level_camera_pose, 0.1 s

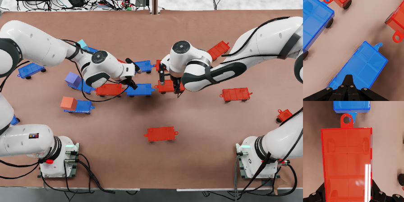R 125 960 440, 2 100 -2, -4 2 100, 72. L -107 981 451, 36 93 3, 62 -21 -75, 0. Camera 1041, -1 94 34, 100 1 0
R531740360502600498496502600072 L473745363536593503562479425000

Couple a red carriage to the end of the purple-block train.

R529742362500600499495501600032 L472748361535594501562477425000
